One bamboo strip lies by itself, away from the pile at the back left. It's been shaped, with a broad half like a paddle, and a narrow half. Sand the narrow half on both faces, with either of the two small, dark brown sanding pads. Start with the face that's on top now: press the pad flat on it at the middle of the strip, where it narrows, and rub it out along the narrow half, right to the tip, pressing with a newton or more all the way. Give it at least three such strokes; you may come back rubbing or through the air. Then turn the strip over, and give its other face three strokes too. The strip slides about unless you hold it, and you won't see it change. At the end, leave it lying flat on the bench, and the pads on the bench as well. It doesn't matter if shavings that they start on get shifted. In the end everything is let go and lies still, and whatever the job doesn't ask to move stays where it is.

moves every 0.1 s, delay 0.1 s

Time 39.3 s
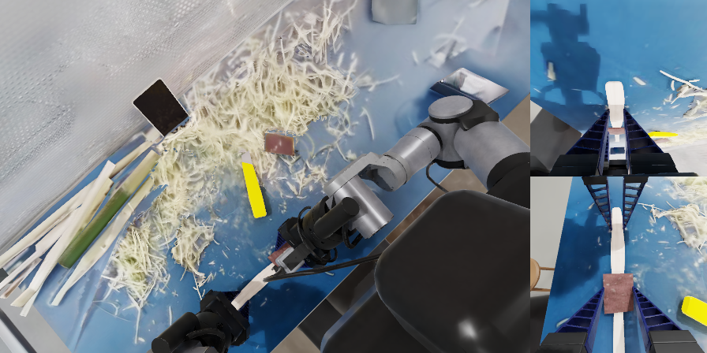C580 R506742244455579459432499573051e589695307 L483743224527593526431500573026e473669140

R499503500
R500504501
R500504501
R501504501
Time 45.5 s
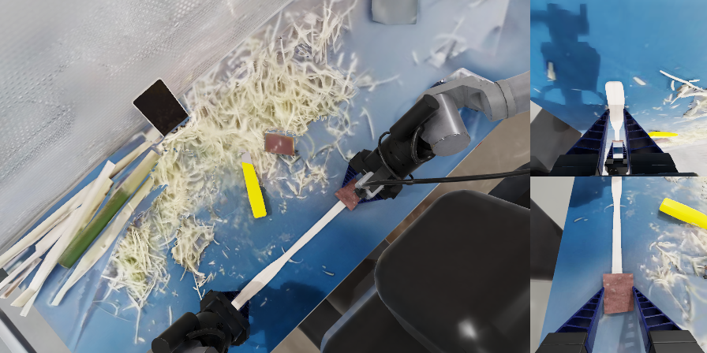C580 R546742282454578458432499573051e636654318 L483743224527593526431500573026e473669140

R503503504
R503503504
R503502504
R503502504
R503499505
R503495505
R496492497
R486490487
R469490471
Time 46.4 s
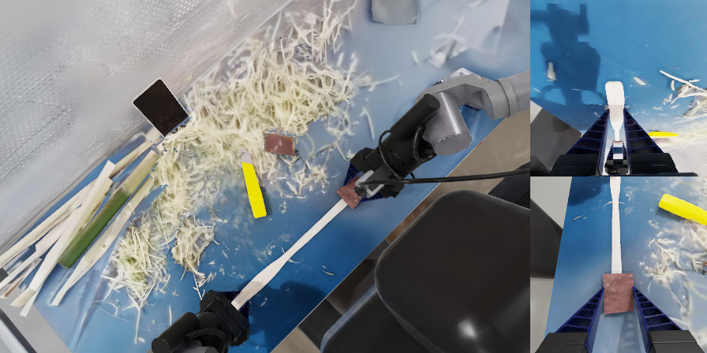C580 R546741282455580459432500574051e634656319 L483743224527593526431500573026e473669140

R458493461
R449494450
R445496448
R446498447
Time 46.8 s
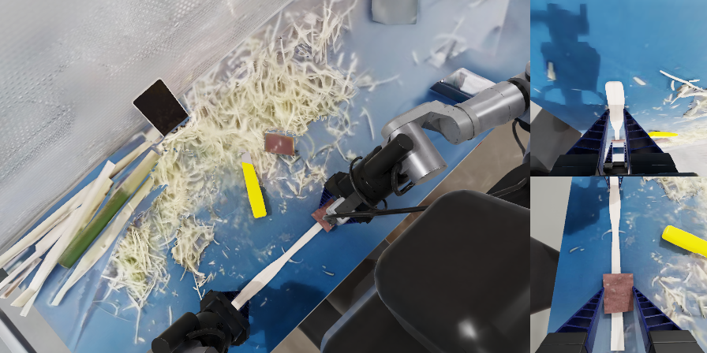C580 R529739266455580459433500574051e619676318 L483743224527593526431500573026e473669140

R448501451e432547473
R458503460e446534473
R466504468
R480506482
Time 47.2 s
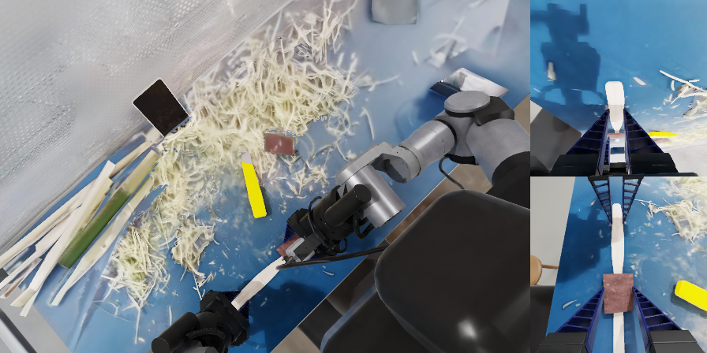C580 R510740248455579458432499573051e595693309 L483743224527593526431500573026e473669140

R490505491
R496504498
R498502499
R500503500
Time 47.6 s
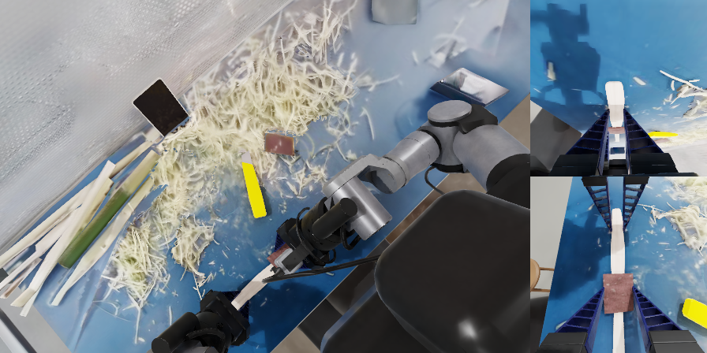C580 R506742244455579458432499573051e589696306 L483743224527593526431500573026e473669140

R500504501
R501504501
R501503501
R501503501
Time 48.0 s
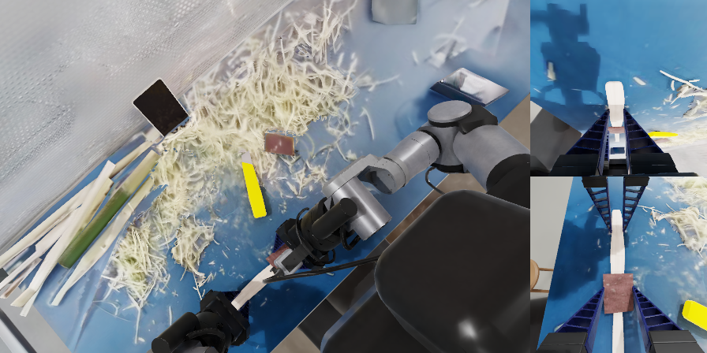C580 R505742244454578458432499573051e589696305 L483743224527593526431500573026e473669140

R501503501
R502503501
R502503501
R501503501
R501503501
R503503503
R505502504
R508502507
R510503509
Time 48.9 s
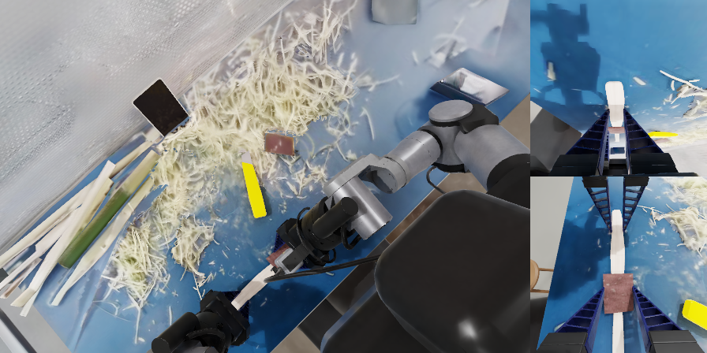C580 R506742244454578458432499573051e590696306 L483743224527593526431500573026e473669140

R510503510
R511503511
R512503512
R512503512
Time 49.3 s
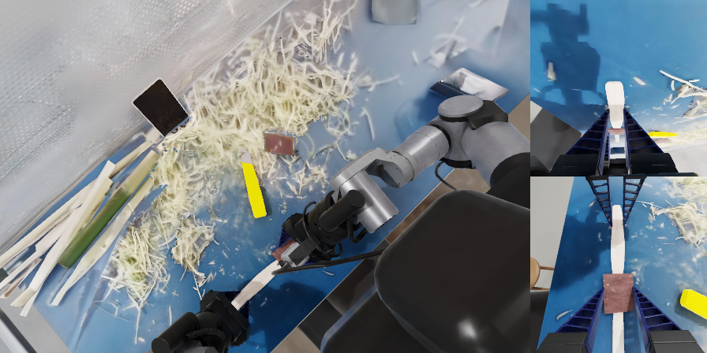C580 R509742247454578458431499573051e595694308 L483743224527593526431500573026e473669140

R512503512
R511503511
R511503511
R512503512
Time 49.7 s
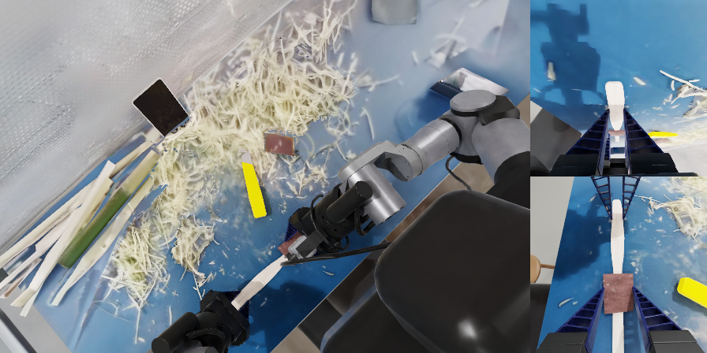C580 R513742250454578458431499573051e599692310 L483743224527593526431500573026e473669140

R512503512
R512503512
R512503512
R512503512
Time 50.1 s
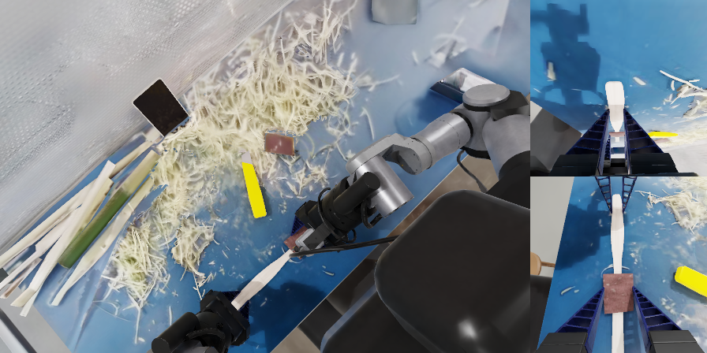C580 R516742254454578458431499573051e604690312 L483743224527593526431500573026e473669140

R512502511
R512502511
R511503511
R511503511
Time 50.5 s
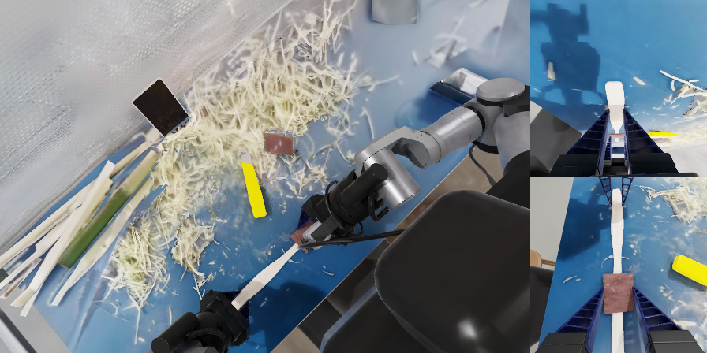C580 R520742257454578458431499573051e609687314 L483743224527593526431500573026e473669140

R512502512
R512502512
R511503511e515494500
R511503511e514494499
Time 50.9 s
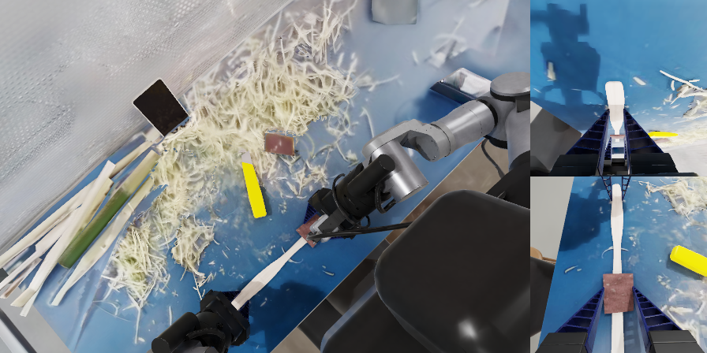C580 R523742261454578458431499573051e614684315 L483743224527593526431500573026e473669140

R512502511
R512502512
R512502512
R511503511
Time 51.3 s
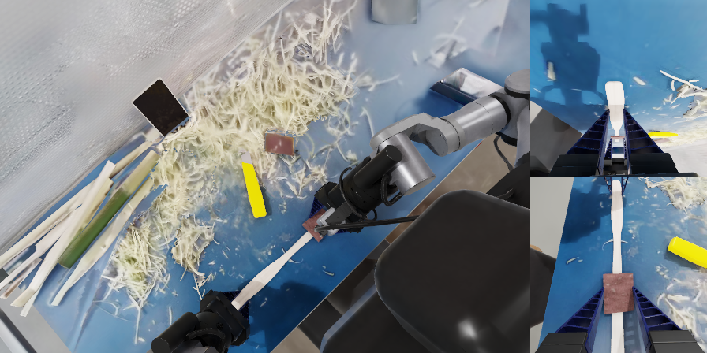C580 R527742264454578458431499573051e619681315 L483743224527593526431500573026e473669140

R511502511
R512502511
R512502512
R511502511
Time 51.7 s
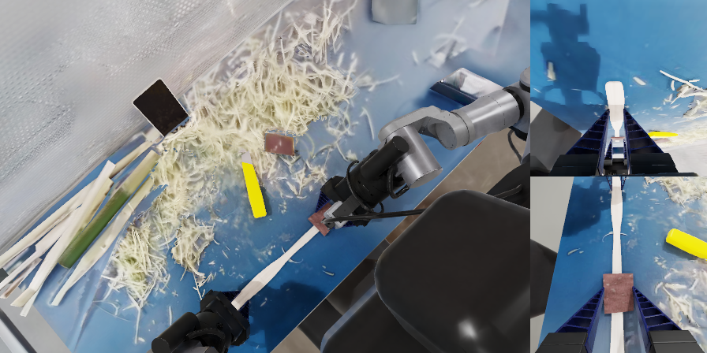C580 R531742268454578458432499573051e623677316 L483743224527593526431500573026e473669140

R511503511
R511502511
R512502512
R511502512
